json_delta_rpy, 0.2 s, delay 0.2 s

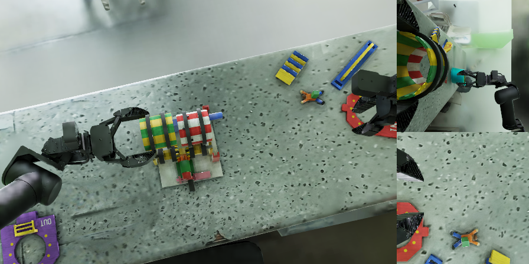R 402 -478 119, 5 19 -98, 95 -30 -1, 47. L 454 46 131, 4 -100 -1, -100 -4 -1, 95. Camera 148 -13 1018, 31 -5 -95, -17 -99 0

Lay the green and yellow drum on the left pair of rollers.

{"right": {"grip": 0.43}, "left": {"position": {"x": 0.0, "y": -1.9, "z": -5.1}, "grip": 0.52}}
